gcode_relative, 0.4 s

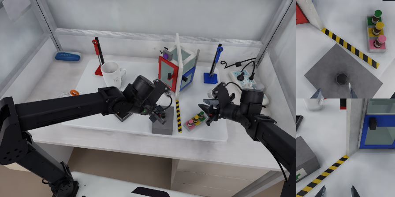R 367 -156 111, 52 73 -43, 81 -58 0, 28. L 306 13 121, 50 -45 -74, -67 -74 0, 30. Camera -110 -37 710, 61 13 -78, 18 -98 -2

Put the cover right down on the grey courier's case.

T1 G91 G1 X0.0 Y0.0 Z0.0 A0.0 B0.0 C0.0 S27.7
T2 G91 G1 X-4.5 Y0.3 Z-0.3 A0.1 B0.4 C-0.2 S30.1
